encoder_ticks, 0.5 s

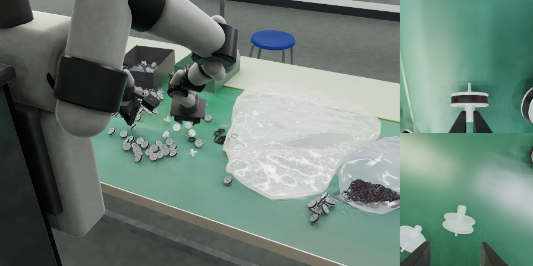R joints -58 14 -87 -61 96 21 17, 509 -34 31, 41 24 -88, 37 -93 -8, 32. L joints -51 37 -74 -92 -5 43 -53, 437 134 29, 1 -2 -100, -100 4 -1, 4. Camera -441 -506 692, 76 34 -55, 41 -91 0
1387,2211,1055,1348,3140,2289,2240,32,1473,2474,1207,1000,1986,2533,1448,4

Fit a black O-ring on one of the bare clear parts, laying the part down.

1384,2211,1055,1349,3140,2288,2239,33,1473,2471,1204,1001,1980,2537,1445,0
